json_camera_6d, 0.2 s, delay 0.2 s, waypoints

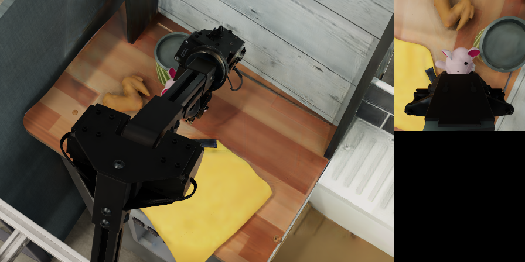R 0 -44 891, -20 34 92, 32 -86 39, 25. Camera 839, 0 -41 -91
{"arm": {"position": [0.000, -0.044, 0.891], "rotation": [-0.925, -0.375, -0.058, 0.325, -0.862, 0.389], "gripper": 0.025}}

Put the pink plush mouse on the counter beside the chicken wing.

{"arm": {"position": [0.001, -0.039, 0.900], "rotation": [-0.926, -0.372, -0.063, 0.318, -0.859, 0.401], "gripper": 0.019}}
